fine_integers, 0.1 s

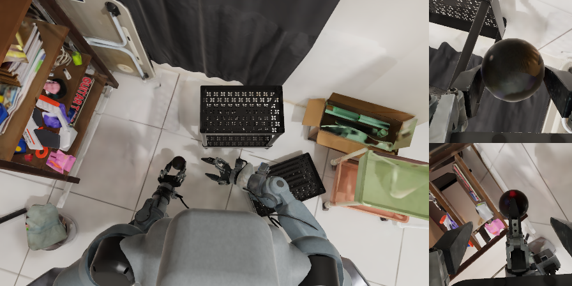R 275 58 253, 28 86 -42, -58 -20 -79, 84. L 294 167 200, 83 -23 -51, 7 95 -32, 57. Camera 108 9 1445, 22 1 -98, 6 -100 0
27531,5837,25277,-18419,8033,1230,8361,29358,16725,20028,-1138,21257,-3857,5735

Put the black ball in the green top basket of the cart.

27618,5894,25338,-18400,8061,1227,8474,29421,15233,20711,-741,21299,-4218,1700
